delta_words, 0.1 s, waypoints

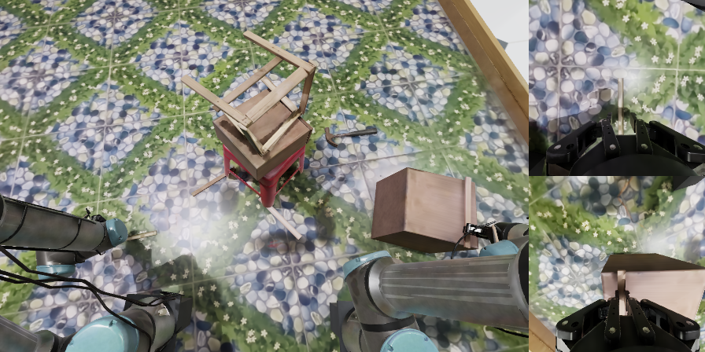R 639 785 110, 7 96 25, -96 0 29, 13. L -609 946 111, 2 100 -1, -19 1 98, 41. Camera 1056, -1 93 36, 100 1 0

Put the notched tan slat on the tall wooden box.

R right 1 down 1 near 1 tipaway 0 open 28 L left 41 down 55 near 5 tipaway 0 close 1
